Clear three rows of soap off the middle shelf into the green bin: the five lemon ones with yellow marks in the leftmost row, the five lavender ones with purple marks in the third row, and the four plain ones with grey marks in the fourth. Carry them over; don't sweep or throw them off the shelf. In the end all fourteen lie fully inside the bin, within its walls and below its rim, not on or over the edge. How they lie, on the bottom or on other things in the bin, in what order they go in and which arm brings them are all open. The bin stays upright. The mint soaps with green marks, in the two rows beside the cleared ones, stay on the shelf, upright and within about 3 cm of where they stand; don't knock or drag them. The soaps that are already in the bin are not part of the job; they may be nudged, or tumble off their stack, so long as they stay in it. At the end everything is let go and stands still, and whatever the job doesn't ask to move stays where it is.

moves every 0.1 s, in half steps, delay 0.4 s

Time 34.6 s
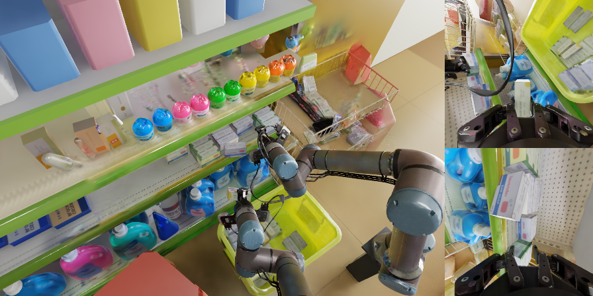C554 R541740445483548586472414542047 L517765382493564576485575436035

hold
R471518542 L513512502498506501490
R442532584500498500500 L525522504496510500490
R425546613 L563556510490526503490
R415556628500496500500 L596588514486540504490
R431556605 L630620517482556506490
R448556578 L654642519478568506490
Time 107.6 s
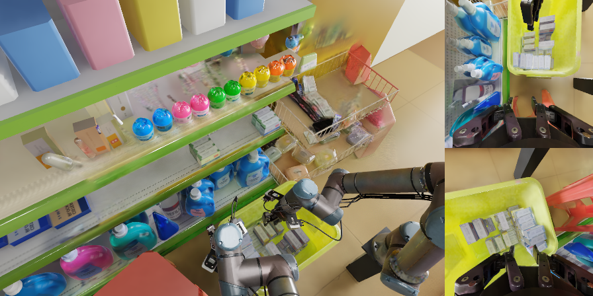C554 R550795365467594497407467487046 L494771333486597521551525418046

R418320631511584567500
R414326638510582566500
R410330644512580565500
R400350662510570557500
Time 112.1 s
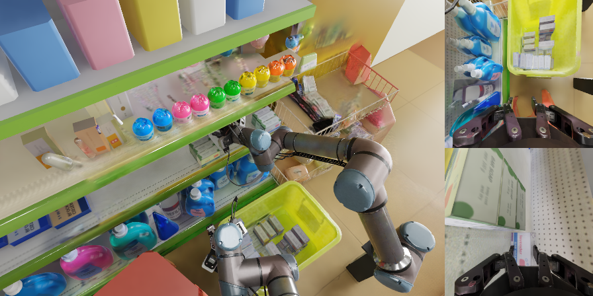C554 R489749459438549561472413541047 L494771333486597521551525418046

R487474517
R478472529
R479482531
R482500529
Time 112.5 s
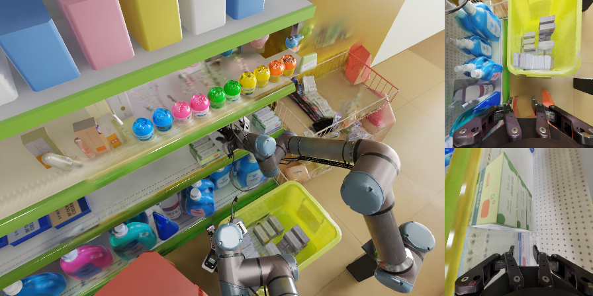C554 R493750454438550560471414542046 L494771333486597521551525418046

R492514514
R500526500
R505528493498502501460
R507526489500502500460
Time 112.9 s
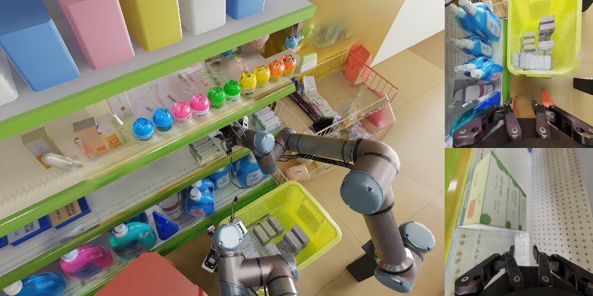C554 R491747456438550560471414542046 L494771333486597521551525418046

R506520490498502501460
R502512492
R505494493500500500462
R509480492500500500465
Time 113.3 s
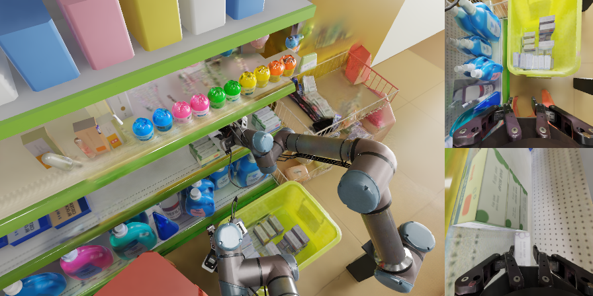C554 R491749457438550561472414542046 L494771333486597521551525418046

R532456468500500500466
R551434445500500500466
R577438402
R593452365
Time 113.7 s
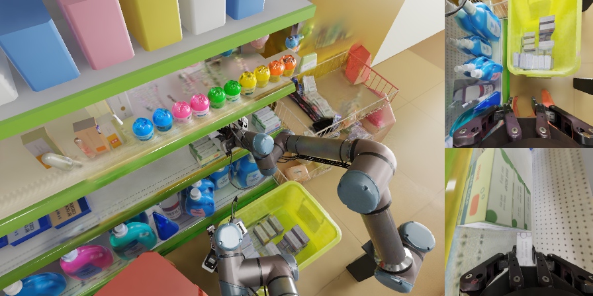C554 R492751456438550561472414542035 L494771333486597521551525418046

R607466338
R613478321
R619486315
R622494311497500499490
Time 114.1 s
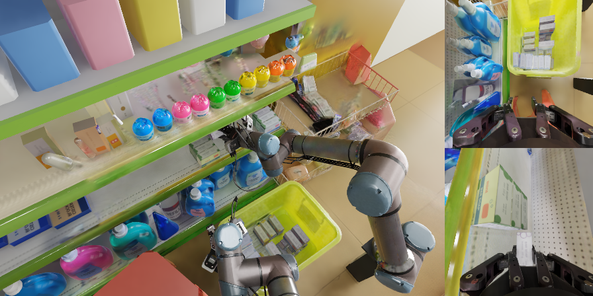C554 R497745450438550561472414542034 L494771333486597521551525418046

R624522319489500493490
R626550330481500488490
R622594355466502478490
R619630378455502471490
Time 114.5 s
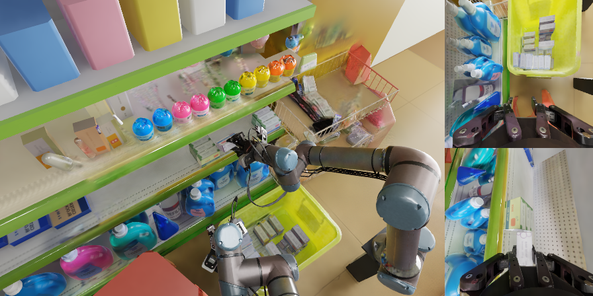C554 R510742430438550561472414542034 L494771333486597521551525418046

R614658397446504467490
R610676411441504462490
R609684421437504460490
R608688423435504459490
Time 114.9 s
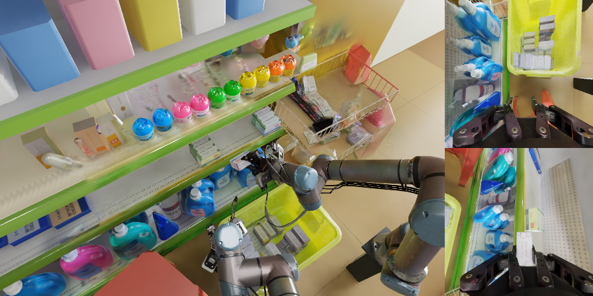C554 R525747410441557557468419549034 L494771333486597521551525418046

R602678429438504462490
R595668433441504462490
R577636446452502470490
R560608456464502477490
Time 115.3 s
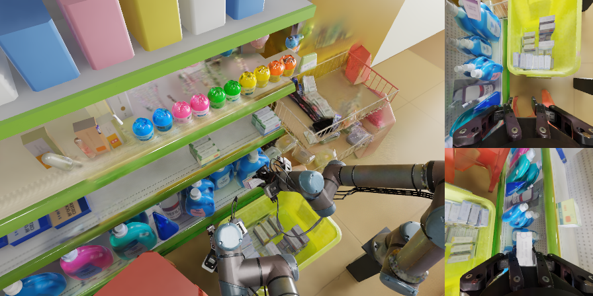C554 R538768398452577542457438566034 L494771333486597521551525418046

R539570471475502485490
R524540481486500492490
R513522490493500495490
R507510496
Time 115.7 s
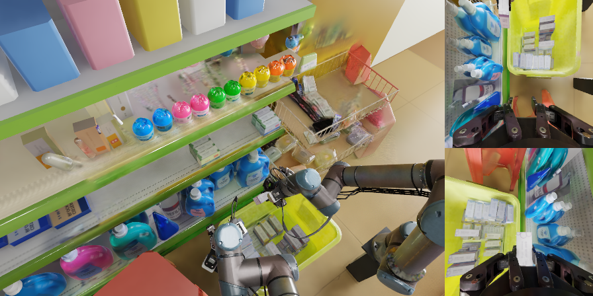C554 R550788391465591522451463579034 L494771333486597521551525418046

R503506498
hold
hold
hold
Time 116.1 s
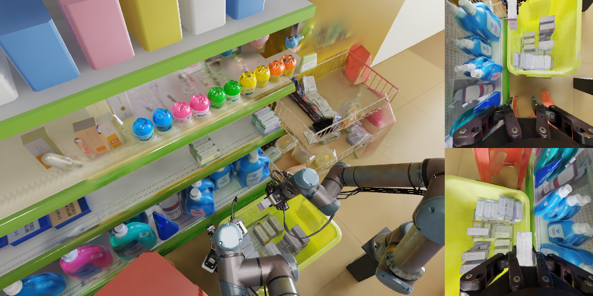C554 R553794388470594515450471581034 L494771333486597521551525418046

hold
hold
hold
R502514499497500499490
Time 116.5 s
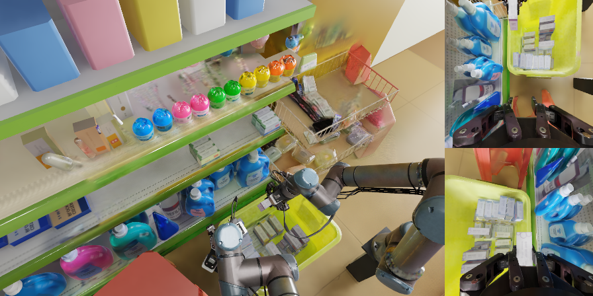C554 R554795388470594514449472582034 L494771333486597521551525418046

R505528497
R514570492494502497490
R521608485490502494490
R527652482487504494490
R530684480486504492490
R525704483487504494490
R520716486490502494490
R513716490494502497490
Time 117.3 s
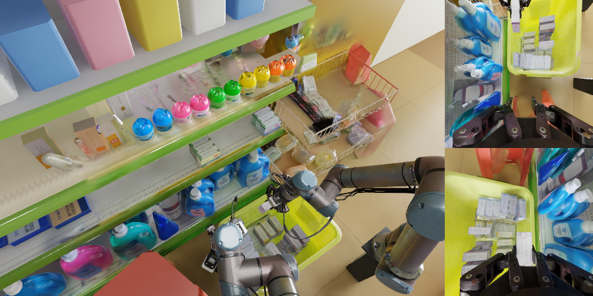C554 R555802387472595512449475582034 L494771333486597521551525418046

R508714493
R505660497
R502608499
R502560499
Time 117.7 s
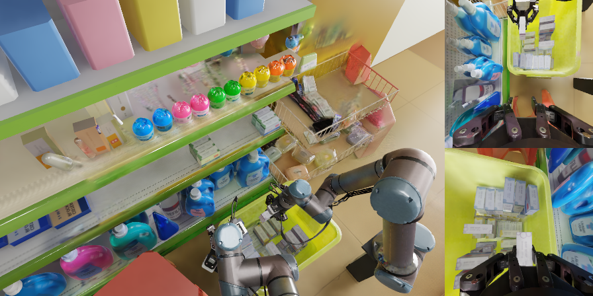C554 R558826385475597507450481584034 L494771333486597521551525418046

R500530500
R500512500500500500514
R498504501500500500512
R498484501500500500512
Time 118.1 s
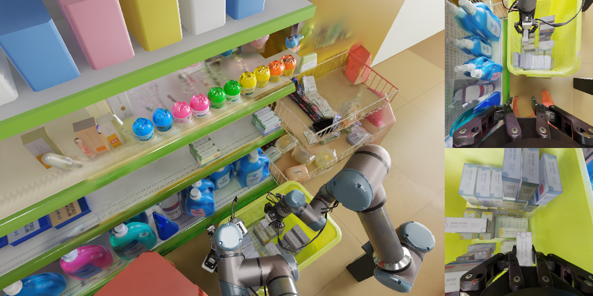C554 R559847384476597506450482585034 L494771333486597521551525418046

R498466501500500500512
R500416500500500500512
R500372500
R516328504502500499500
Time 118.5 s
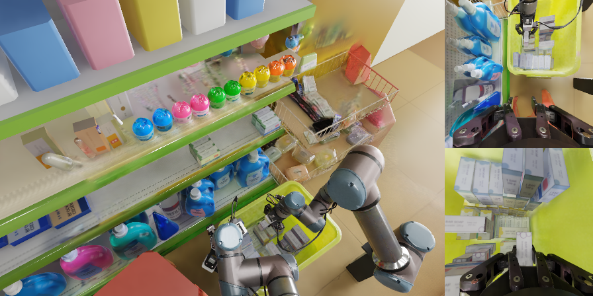C554 R559849384476597506450482585034 L494771333486597521551525418046

R531296510503500498500
R562284519507500496500
R589282529510500494500
R617290538514502492500
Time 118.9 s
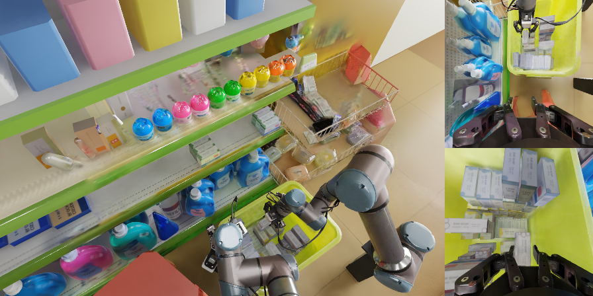C554 R559841385475597506450482585047 L494771333486597521551525418046

R637298545517502490500
R651306549517502490500
R659310551519502489500
R655322549516502488500
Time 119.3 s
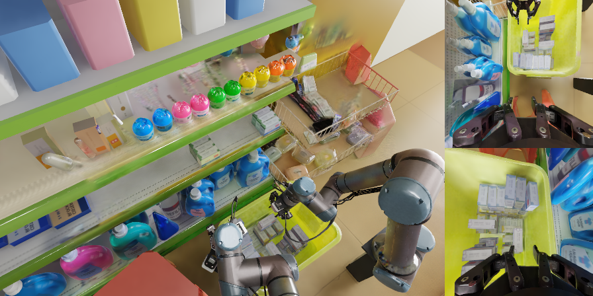C554 R564817387477597508450481584047 L494771333486597521551525418046

R649332545516502488500
R621364536513500490500
R595392528512500493500
R563430517509500495500
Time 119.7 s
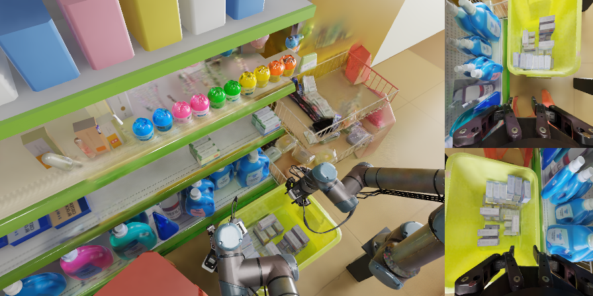C554 R581792394481597515450477583047 L494771333486597521551525418046

R537458508
R521476504
R512488500
R506492499
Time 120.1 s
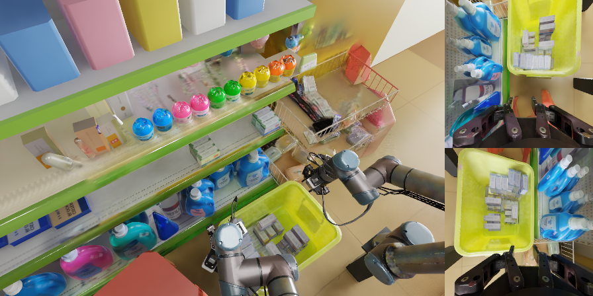C554 R596775399485596521449474582047 L494771333486597521551525418046

R503496498
R503496498
hold
hold
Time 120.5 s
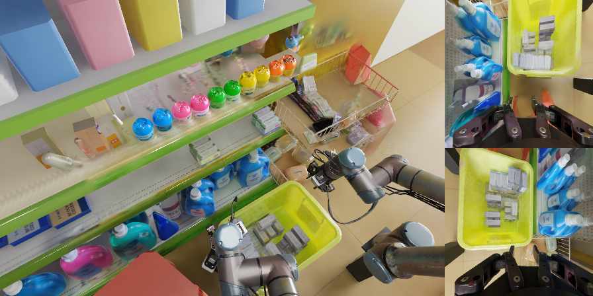C554 R599772400486596523449473582047 L494771333486597521551525418046

hold
hold
hold
hold
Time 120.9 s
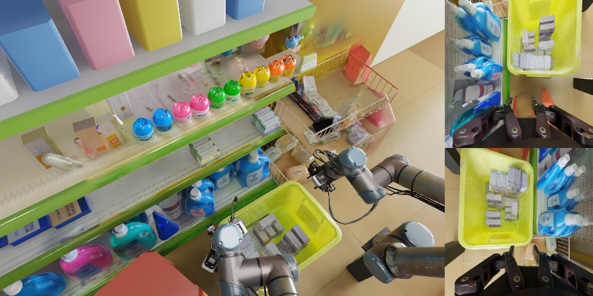C554 R600771400486596523449473582047 L494771333486597521551525418046

hold
hold
hold
hold
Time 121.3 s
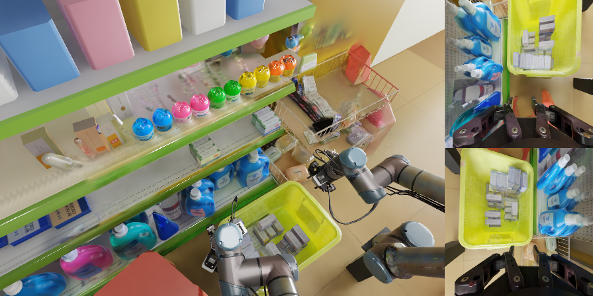C554 R600771400486596523449473582046 L494771333486597521551525418046

hold
hold
hold
hold
